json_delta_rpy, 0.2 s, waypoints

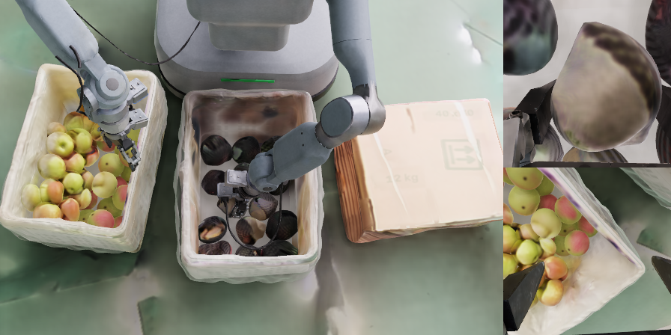R 366 -313 404, 20 -4 -98, 71 70 11, 94. L 377 -45 45, 5 -34 -94, -100 -4 -4, 69. Camera 933 -4 1924, -34 1 -94, -2 100 2

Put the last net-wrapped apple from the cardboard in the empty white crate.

{"right": {"position": {"x": 0.1, "y": 0.3, "z": 0.1}}, "left": {"position": {"x": -2.0, "y": 0.0, "z": -6.0}, "rotation": {"roll": -0.5, "pitch": 0.6, "yaw": -0.3}, "grip": 0.28}}
